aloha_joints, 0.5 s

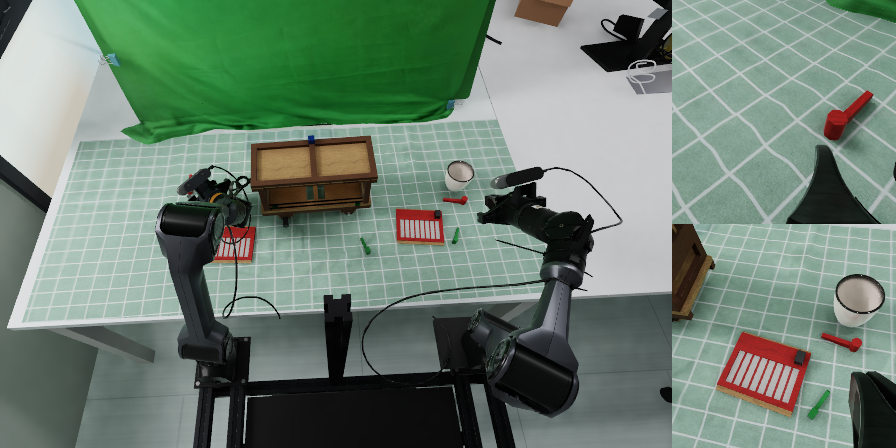R joints -32 54 -41 43 53 -65, 262 -320 236, 72 19 -67, 25 -97 -1, 0. L joints -9 114 -50 -77 -49 33, 427 394 62, 58 64 -50, 74 -67 0, 39. Camera -170 45 951, 48 -3 -88, -5 -100 1
[-0.158, 1.996, -0.881, -1.336, -0.859, 0.580, 0.39, -0.560, 0.943, -0.719, 0.743, 0.924, -1.128, 0.00]

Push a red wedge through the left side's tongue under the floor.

[-0.074, 2.102, -0.978, -1.251, -0.820, 0.551, 0.40, -0.560, 0.943, -0.719, 0.743, 0.924, -1.128, 0.00]
